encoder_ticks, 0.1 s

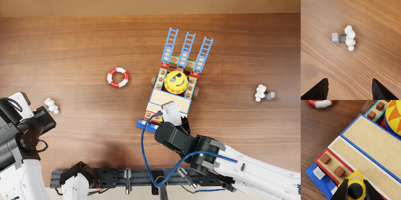R joints 62 67 33 -18 27 31, 202 -31 116, 65 26 -71, 38 -93 0, 17. L joints 33 49 47 -53 0 1, 195 377 191, 48 30 -82, 53 -85 0, 45. Camera 61 29 780, 30 -1 -95, -2 -100 0
2759,2810,2420,1839,2355,2398,17,2419,2602,2580,1443,2045,2060,45

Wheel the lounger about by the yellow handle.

2757,2808,2419,1841,2351,2392,41,2419,2602,2580,1443,2045,2060,46
